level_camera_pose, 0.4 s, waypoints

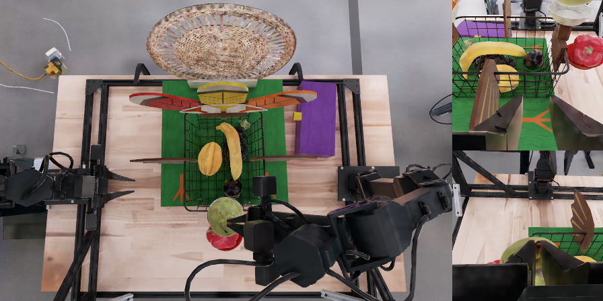R 17 515 -72, -78 62 1, -2 -4 100, 2. L -224 613 -2, 88 48 0, 0 0 -100, 19. Camera 920, 1 99 13, 100 -1 0
R504629232422562501498496600002 L444653250588548500500500400019

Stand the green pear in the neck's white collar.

R504631232421562502498495600000 L444653250588548501501500400019
